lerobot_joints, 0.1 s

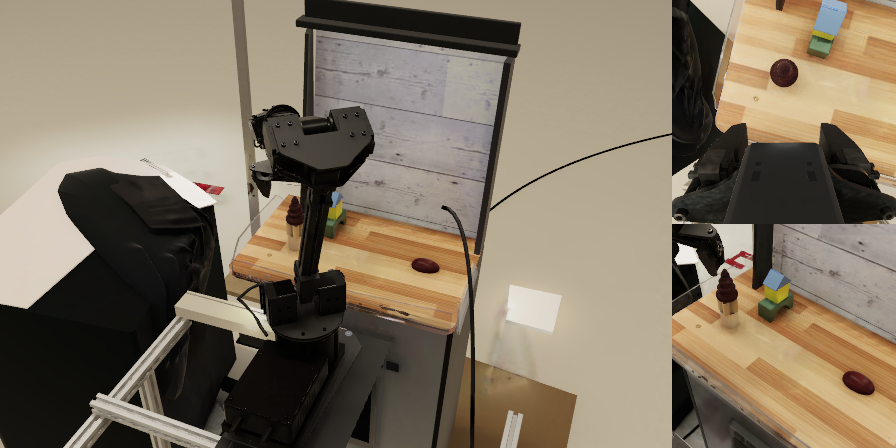R joints 38 -23 46 -11 46 29, 205 120 162, 37 10 -92, 25 -97 0, 55. Camera -589 -269 723, 76 29 -58, 36 -93 0
{"j1.pos": 38.2, "j2.pos": -23.3, "j3.pos": 46.4, "j4.pos": -11.3, "j5.pos": 46.3, "j6.pos": 29.2, "grip.pos": 99}

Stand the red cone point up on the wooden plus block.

{"done": true}
